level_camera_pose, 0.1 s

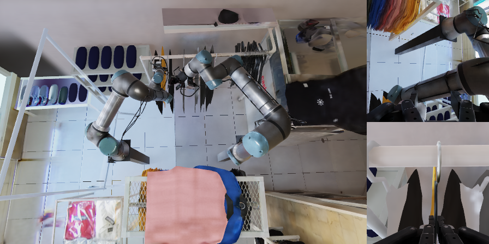R -203 1585 939, -3 71 71, 100 1 4, 7. L -63 1112 525, -56 81 -15, -82 -57 -3, 53. Camera 1492, 0 96 26, 100 0 0
R449896485497571571600501504007 L484778381444581485418443497053

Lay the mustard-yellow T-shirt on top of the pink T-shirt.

R449888482497572570600500504000
